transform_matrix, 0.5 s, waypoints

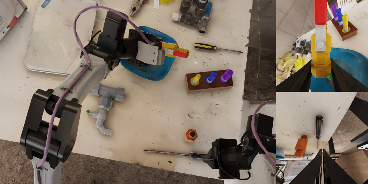R 200 -177 83, -10 47 -88, -98 -18 1, 2. L 504 14 108, 38 -75 -54, -85 -5 -53, 40. Camera 142 12 990, 23 4 -97, 17 -99 0
right matrix: 0.153 -0.984 -0.095 0.200 -0.865 -0.180 0.468 -0.177 -0.478 0.011 -0.878 0.083; gripper: 0.002
left matrix: -0.373 -0.846 0.381 0.504 -0.655 -0.051 -0.754 0.014 0.658 -0.530 -0.535 0.108; gripper: 0.040

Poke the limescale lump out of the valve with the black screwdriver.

right matrix: 0.068 -0.997 -0.026 0.215 -0.913 -0.072 0.401 -0.203 -0.402 -0.004 -0.916 0.065; gripper: 0.001
left matrix: -0.329 -0.893 0.308 0.493 -0.625 -0.038 -0.779 0.013 0.707 -0.449 -0.546 0.094; gripper: 0.000
